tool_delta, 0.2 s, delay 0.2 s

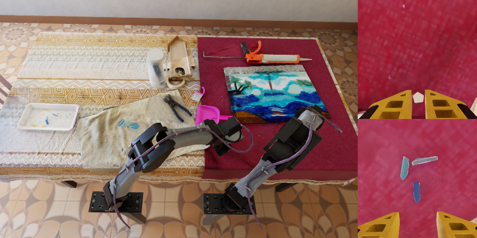R 483 905 396, 2 100 1, 68 -1 -73, 32. L 208 906 380, 36 92 14, 42 -3 -91, 8. Camera 955, 1 87 50, 100 -1 0

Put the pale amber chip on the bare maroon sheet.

R500500500500500500499 L515505515503509499492
